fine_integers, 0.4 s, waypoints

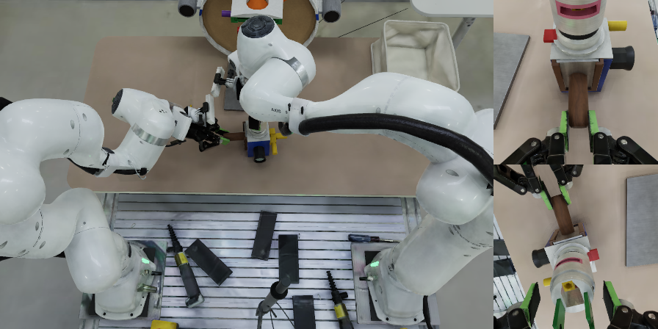R 357 10 179, 0 0 -100, 99 -15 0, 74. L 350 109 70, 8 -74 -67, -99 -11 -1, 24. Camera -245 18 1165, 42 2 -91, 2 -100 -1
35653,1032,17855,-23839,-20426,17,7352,35022,10915,7022,18244,-16475,8249,2410

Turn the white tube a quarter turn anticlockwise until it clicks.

35653,1032,17255,-23907,-20404,54,7370,35011,10917,7012,18228,-16453,8268,0
